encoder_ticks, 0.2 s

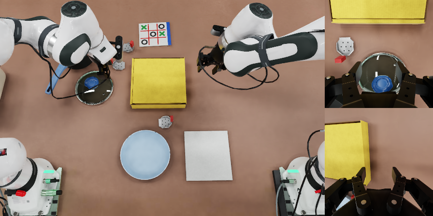R joints -10 13 49 -137 10 155 29, 405 -151 132, 0 29 -96, -1 -96 -29, 60. L joints 11 3 -46 -141 0 145 55, 403 244 141, 1 -5 -100, -100 -1 -1, 60. Camera -108 16 1032, 36 1 -93, 0 -100 -1
1930,2194,2606,492,2167,3816,2375,60,2175,2082,1519,445,2048,3697,2669,60

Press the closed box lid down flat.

1931,2192,2606,495,2166,3813,2377,60,2175,2076,1519,447,2047,3694,2669,60
